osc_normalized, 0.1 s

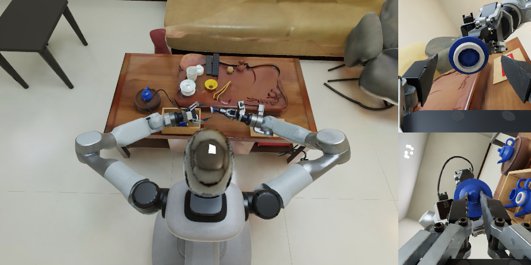R 500 -45 200, 24 97 8, 33 0 -94, 13. L 494 -17 198, 25 -96 9, -79 -26 -55, 68. Camera -157 22 1176, 47 1 -88, 4 -100 1

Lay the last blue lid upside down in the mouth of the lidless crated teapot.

[0.000, 0.000, 0.000, 0.000, 0.000, 0.000, 0.86, 0.003, -0.012, 0.002, 0.000, 0.000, 0.000, -0.49]
